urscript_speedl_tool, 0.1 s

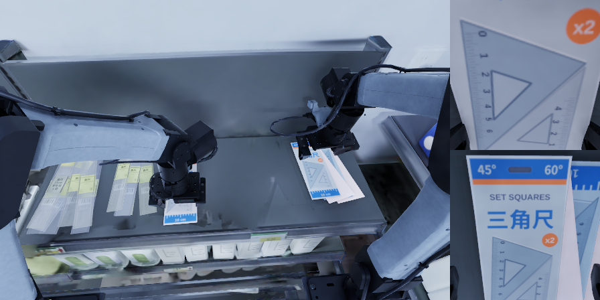R 268 528 409, 0 99 12, 99 -2 15, 97. L -97 571 279, -2 100 -2, 100 2 6, 81. Camera 588, 2 79 62, 100 -2 0

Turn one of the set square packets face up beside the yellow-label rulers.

speedl(in_tool([0.000, 0.000, 0.000, 0.00, 0.00, 0.00]), a=5) # right
rq_move(1) # right
speedl(in_tool([0.000, 0.000, 0.000, 0.00, 0.00, 0.00]), a=5) # left
rq_move(60) # left
